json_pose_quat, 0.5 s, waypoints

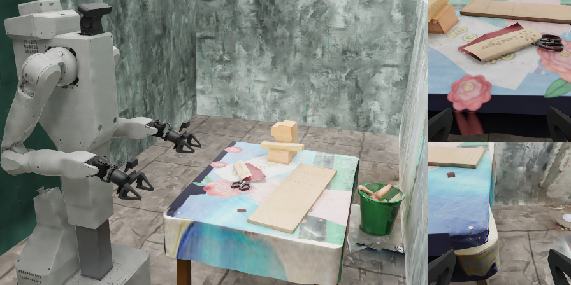R 452 -255 94, 93 -2 -36, -2 -100 0, 89. L 446 255 95, 93 2 -37, 3 -100 1, 89. Base. Head 0 24. Camera 1267 -1656 883, -33 88 -34, 93 36 0
{"right": {"position": [0.452, -0.255, 0.094], "rotation": [0.008, 0.826, -0.008, 0.564], "gripper": 0.089}, "left": {"position": [0.446, 0.255, 0.095], "rotation": [0.005, -0.826, -0.013, -0.563], "gripper": 0.089}, "base": [0.000, 0.000, 0.000], "head": [0.000, 0.428]}

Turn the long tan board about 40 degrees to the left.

{"right": {"gripper": 0.090}, "base": [0.023, 0.010, -0.005]}
